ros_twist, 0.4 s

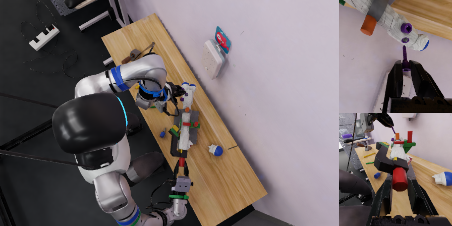R 214 -109 105, 38 91 -15, 92 -39 -7, 22. L 300 151 172, 76 8 -65, -31 92 -26, 14. Camera 148 -161 1067, 8 26 -96, 95 -30 0

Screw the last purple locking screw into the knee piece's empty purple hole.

right_twist: {linear: {x: 0.000, y: 0.000, z: 0.000}, angular: {x: 0.00, y: 0.00, z: 0.00}}
right_gripper: {position: 0.000}
left_twist: {linear: {x: 0.008, y: -0.002, z: -0.011}, angular: {x: -0.06, y: 0.08, z: -0.05}}
left_gripper: {position: 0.000}
